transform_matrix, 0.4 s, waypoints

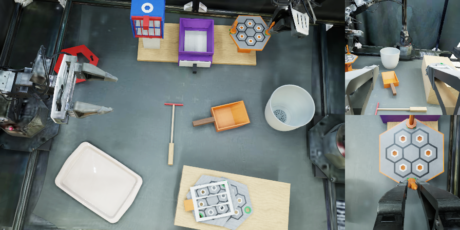R 314 -224 124, -6 50 -86, 100 9 -2, 8. L 9 177 272, 2 -100 -3, -100 -2 6, 65. Camera -225 24 916, 29 2 -96, 10 -99 1
right matrix: -0.069 0.996 -0.060 0.314 0.860 0.090 0.501 -0.224 0.505 -0.017 -0.863 0.124; gripper: 0.008
left matrix: 0.065 -0.998 0.018 0.009 -0.032 -0.020 -0.999 0.177 0.997 0.064 -0.034 0.272; gripper: 0.065

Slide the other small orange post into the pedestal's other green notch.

right matrix: -0.063 0.995 -0.071 0.314 0.865 0.090 0.494 -0.221 0.498 -0.031 -0.866 0.126; gripper: 0.000
left matrix: 0.065 -0.998 0.018 0.009 -0.032 -0.020 -0.999 0.177 0.997 0.065 -0.033 0.272
